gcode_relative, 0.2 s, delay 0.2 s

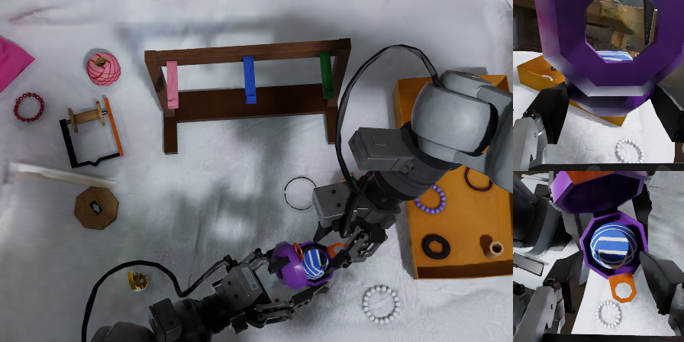R 352 -42 264, -39 41 -83, 91 31 -27, 50. L 341 -26 228, 51 -85 -12, -85 -52 13, 64. Camera 146 40 1229, 32 2 -95, 7 -100 0

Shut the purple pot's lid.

T1 G91 G1 X-3.7 Y9.2 Z40.2 A-0.8 B-2.7 C3.6 S26.0
T2 G91 G1 X0.0 Y0.0 Z0.0 A0.0 B0.0 C0.0 S23.2
